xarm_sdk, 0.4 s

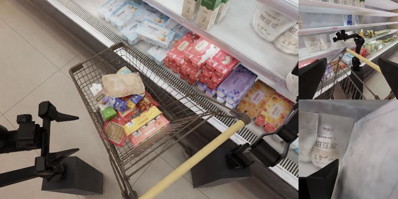R 301 -711 514, 82 -56 -13, -55 -83 13, 41. L 29 192 649, 7 -100 -1, -100 -7 -5, 82. Camera -151 3 1206, 44 -3 -90, -6 -100 0
right.set_servo_cartesian([300.9, -711.0, 514.3, 134.3, -79.5, 11.6])
right.set_gripper_position(409)
left.set_servo_cartesian([28.9, 191.9, 649.2, -102.6, -86.8, -163.2])
left.set_gripper_position(813)

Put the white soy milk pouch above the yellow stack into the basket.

right.set_servo_cartesian([280.7, -696.1, 524.4, 137.9, -77.0, 6.7])
right.set_gripper_position(1)
left.set_servo_cartesian([29.3, 189.7, 648.0, -118.1, -86.8, -147.9])
left.set_gripper_position(804)
